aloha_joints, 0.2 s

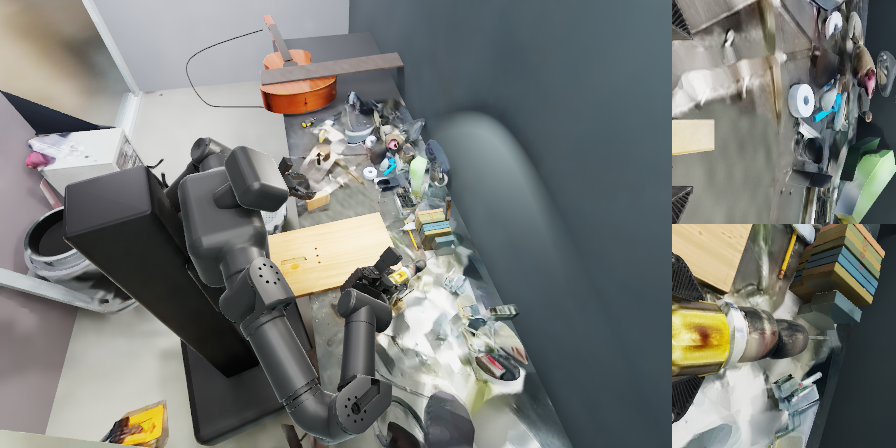R joints -51 -75 72 -138 -98 20 -53, 436 -178 182, 70 18 -69, 25 -97 1, 51. L joints 47 1 25 -142 15 33 -8, 312 379 105, 86 13 -50, 14 -99 -1, 99. Camera 68 -577 1203, 20 55 -81, 94 -34 0
[0.817, 0.019, 0.433, -2.479, 0.263, 0.582, -0.144, 0.92, -0.891, -1.307, 1.265, -2.414, -1.714, 0.342, -0.930, 0.47]

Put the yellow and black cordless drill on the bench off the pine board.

[0.840, 0.051, 0.417, -2.463, 0.306, 0.554, -0.090, 0.92, -0.867, -1.314, 1.275, -2.419, -1.667, 0.304, -0.925, 0.09]
